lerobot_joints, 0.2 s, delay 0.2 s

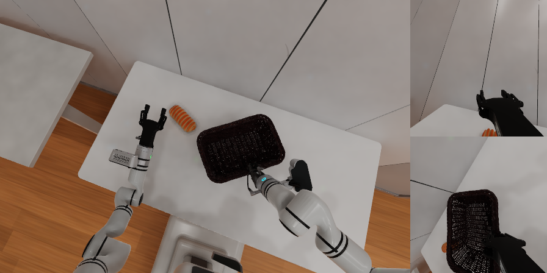R joints 61 94 -129 -87 54 75 123, 397 -39 137, 30 20 -93, -74 -57 -36, 11. L joints -11 -119 -90 -28 167 64 -20, 481 362 182, 98 8 19, 4 -98 21, 62. Camera 286 100 889, 22 8 -97, 34 -94 0
{"right_j1.pos": 61.4, "right_j2.pos": 94.4, "right_j3.pos": -128.7, "right_j4.pos": -87.4, "right_j5.pos": 53.7, "right_j6.pos": 74.9, "right_j7.pos": 123.2, "right_grip.pos": 18, "left_j1.pos": -11.2, "left_j2.pos": -119.2, "left_j3.pos": -90.0, "left_j4.pos": -28.0, "left_j5.pos": 166.7, "left_j6.pos": 63.6, "left_j7.pos": -20.2, "left_grip.pos": 100}

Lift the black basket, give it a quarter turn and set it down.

{"right_j1.pos": 64.7, "right_j2.pos": 107.6, "right_j3.pos": -132.0, "right_j4.pos": -90.8, "right_j5.pos": 38.5, "right_j6.pos": 88.8, "right_j7.pos": 157.9, "right_grip.pos": 0, "left_j1.pos": -11.2, "left_j2.pos": -119.2, "left_j3.pos": -90.0, "left_j4.pos": -28.0, "left_j5.pos": 166.7, "left_j6.pos": 63.6, "left_j7.pos": -20.2, "left_grip.pos": 100}
